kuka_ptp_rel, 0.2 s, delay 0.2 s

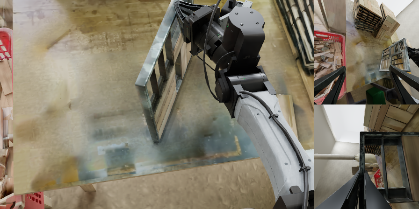R joints 7 82 60 10 -23 79, 447 -105 307, 84 50 -19, -11 -19 -98, 11. L joints 41 78 97 -82 46 16, 279 309 353, 70 -35 -62, 1 -87 50, 98. Camera -2 4 852, 38 -9 -92, -3 -100 8

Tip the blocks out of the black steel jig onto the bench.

R: PTP_REL {A1 -5.46, A2 0.47, A3 -2.87, A4 5.23, A5 -5.82, A6 4.50}
R: GRIP(0.0)
